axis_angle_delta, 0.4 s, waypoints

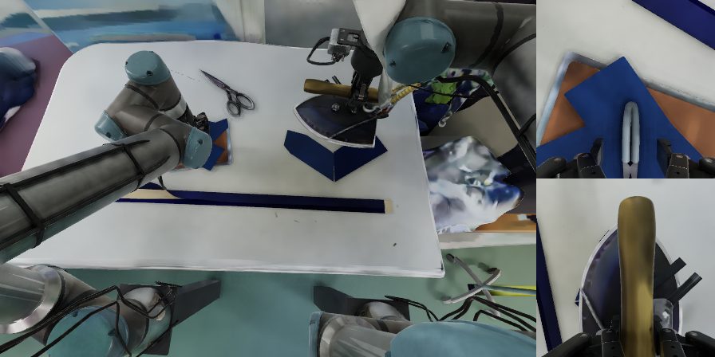R 550 -203 229, 0 -1 -100, 98 -18 0, 34. L 509 243 47, -1 0 -100, -50 87 1, 58. Camera 158 -28 746, 32 3 -95, 6 -100 -2

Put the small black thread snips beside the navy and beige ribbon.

right position: 0.0 0.0 0.1; rotation: 0.87 0.34 0.36 0.3; gripper: 0.0
left position: -0.1 0.2 -2.1; rotation: -0.56 -0.49 0.66 0.2; gripper: 4.2
